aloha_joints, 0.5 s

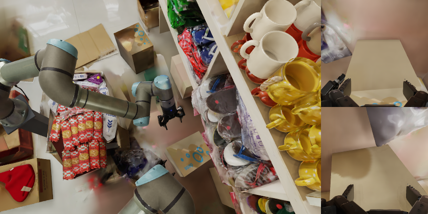R joints 98 -12 124 -244 -85 22, 491 -249 -240, 64 18 -75, 9 95 31, 88. L joints 48 -26 63 -144 -118 57, 642 -89 -81, -12 -52 -85, 98 -22 0, 88. Camera 412 -260 1087, 19 25 -95, 78 -62 0
[0.840, -0.456, 1.107, -2.515, -2.065, 1.003, 1.00, 1.708, -0.211, 2.165, -4.251, -1.485, 0.384, 1.00]

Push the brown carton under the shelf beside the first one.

[0.840, -0.456, 1.107, -2.515, -2.065, 1.003, 1.00, 1.710, -0.125, 2.095, -4.268, -1.486, 0.386, 1.00]
